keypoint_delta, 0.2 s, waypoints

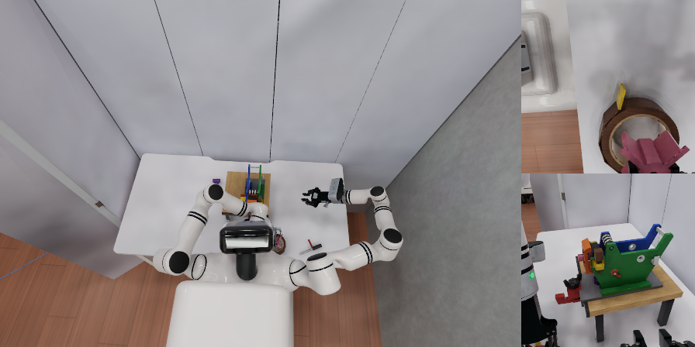R 208 1193 535, -79 57 24, 28 -2 96, 20. L 77 1367 386, 25 97 -1, 8 -1 100, 33. Camera 1465, 0 88 48, 100 0 0

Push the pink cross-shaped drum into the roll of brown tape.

R500500500499500496502500504 L501511499498499467504499533
